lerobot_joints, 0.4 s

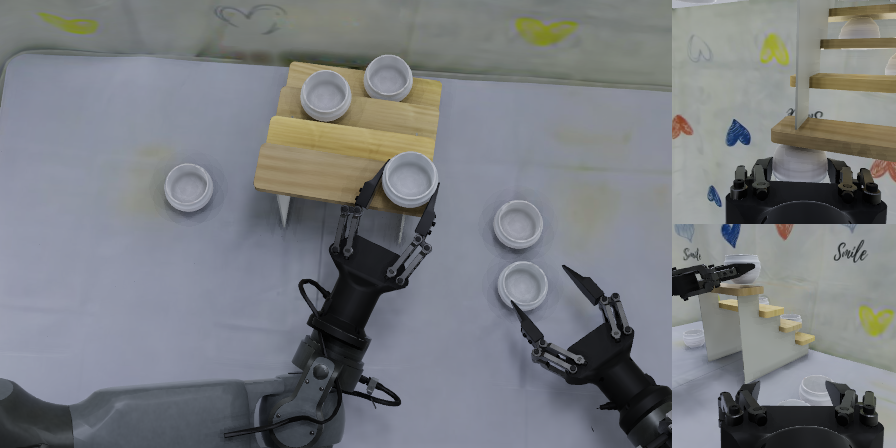R joints 85 -63 -128 92 24 12 -52, 389 -302 97, 77 58 -26, 60 -80 0, 76. L joints 31 -74 62 -83 162 26 61, 476 -138 220, 90 -39 21, 40 91 -2, 60. Camera 118 -74 1355, 26 1 -97, 5 -100 0
{"right_j1.pos": 84.9, "right_j2.pos": -62.6, "right_j3.pos": -127.9, "right_j4.pos": 91.7, "right_j5.pos": 24.2, "right_j6.pos": 11.7, "right_j7.pos": -52.0, "right_grip.pos": 85, "left_j1.pos": 30.5, "left_j2.pos": -73.6, "left_j3.pos": 61.7, "left_j4.pos": -83.0, "left_j5.pos": 161.8, "left_j6.pos": 26.1, "left_j7.pos": 60.8, "left_grip.pos": 67}

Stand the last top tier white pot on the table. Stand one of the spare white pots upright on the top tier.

{"right_j1.pos": 84.9, "right_j2.pos": -62.6, "right_j3.pos": -127.9, "right_j4.pos": 91.8, "right_j5.pos": 24.2, "right_j6.pos": 11.7, "right_j7.pos": -52.0, "right_grip.pos": 86, "left_j1.pos": 28.4, "left_j2.pos": -74.1, "left_j3.pos": 64.4, "left_j4.pos": -82.1, "left_j5.pos": 160.7, "left_j6.pos": 26.2, "left_j7.pos": 62.5, "left_grip.pos": 82}
